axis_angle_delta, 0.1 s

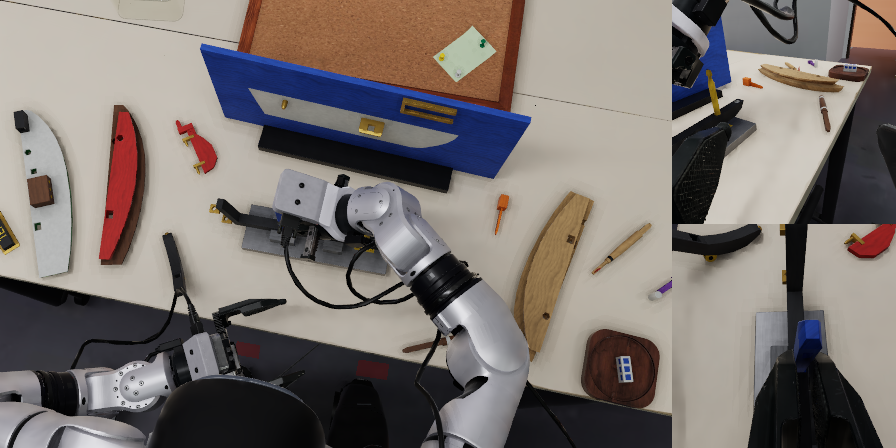R 310 56 68, 0 74 -67, 100 -1 -2, 7. L 160 21 95, 49 -87 1, -87 -49 -1, 81. Camera 82 -54 940, 26 5 -96, 20 -98 0

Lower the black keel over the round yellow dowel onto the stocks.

right position: 0.0 0.1 -0.6; rotation: -0.04 -0.78 0.62 0.8; gripper: 0.0
left position: 0.0 0.0 0.0; rotation: 0.70 -0.64 -0.30 0.1; gripper: 8.2
